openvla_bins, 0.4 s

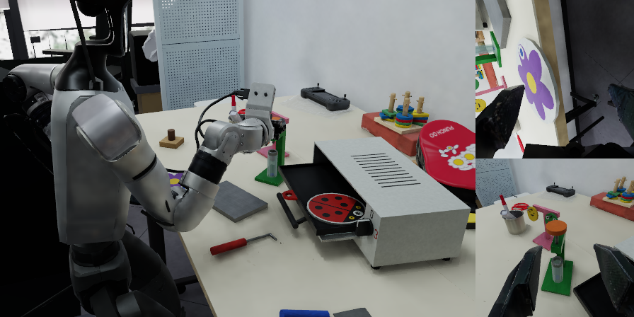R 71 -79 960, 31 -24 92, 95 14 -28, 49. L -218 73 1064, 79 53 31, -61 74 28, 83. Camera 510, 0 -91 -42

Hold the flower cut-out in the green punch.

127 128 129 128 128 128 153 129 116 128 122 182 116 254
